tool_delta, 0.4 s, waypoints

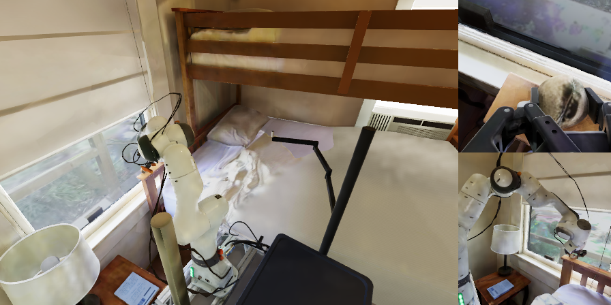R -552 825 1112, -62 79 -1, -1 0 100, 52. Camera 1276, 0 53 85, 100 0 0

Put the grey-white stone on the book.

R502500502499499500460
